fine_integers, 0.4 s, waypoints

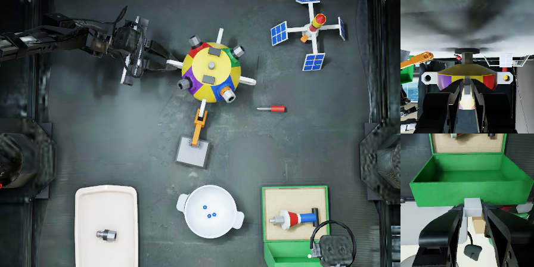R -237 -217 162, 4 -2 -100, 4 -100 2, 22. L 226 78 62, -22 -93 -29, 97 -23 0, 8. Camera -2 2 907, 8 1 -100, 0 -100 -1
-23654,-21674,16169,31199,572,681,2221,22599,7758,6250,16215,12779,-11968,796

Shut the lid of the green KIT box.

-16399,-21681,16808,30701,408,-6311,1952,22574,7746,6249,16226,12762,-11987,0
